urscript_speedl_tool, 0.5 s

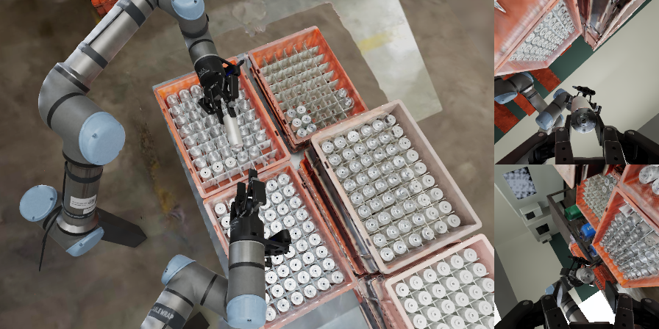R 0 805 219, 0 28 96, -44 86 -25, 62. L -52 834 398, 34 2 -94, 71 -66 24, 35. Camera 1265, 0 95 30, 100 0 0

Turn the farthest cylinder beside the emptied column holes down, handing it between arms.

speedl(in_tool([0.000, 0.000, 0.000, 0.00, 0.00, 0.00]), a=5) # right
rq_move(76) # right
speedl(in_tool([0.001, 0.000, 0.000, 0.01, -0.01, 0.01]), a=5) # left
rq_move(255) # left
